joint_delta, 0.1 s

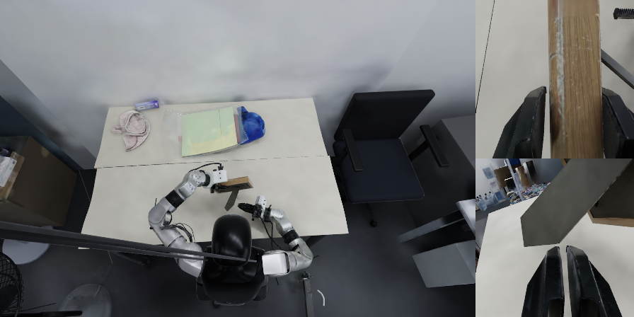R joints -23 -44 30 1 56 1 48, 258 -24 87, 28 96 2, 92 -26 -29, 2. L joints -85 62 -54 -1 -48 38 -48, 330 37 169, 20 -69 -69, -98 -13 -16, 28. Camera -120 -19 1192, 49 1 -87, 2 -100 0

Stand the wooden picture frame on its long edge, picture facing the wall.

R464535547505432529424499 L498506450468590500530472
